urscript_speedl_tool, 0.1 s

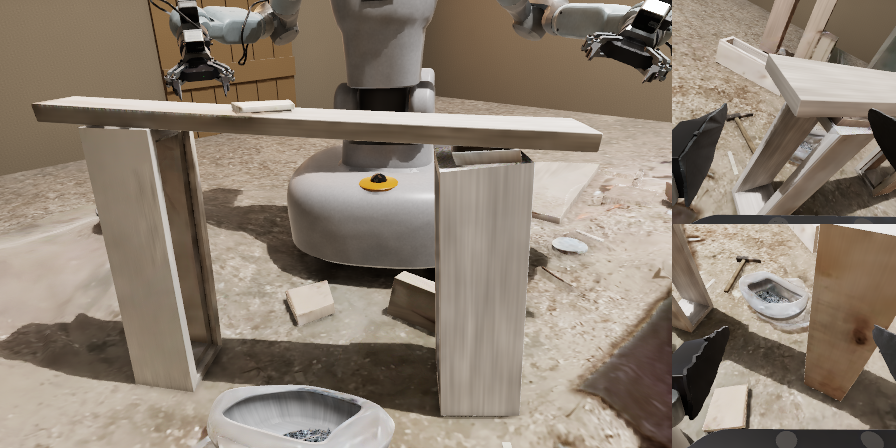R -284 140 1011, 25 48 -84, -96 1 -28, 88. L 455 99 805, -60 20 -78, -78 -36 51, 87. Camera 643, -2 40 92, 100 5 0

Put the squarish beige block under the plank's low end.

speedl(in_tool([-0.008, -0.061, 0.034, 0.10, -0.08, 0.01]), a=5) # right
rq_move(17) # right
speedl(in_tool([-0.020, 0.006, 0.011, -0.03, 0.03, -0.09]), a=5) # left
rq_move(18) # left
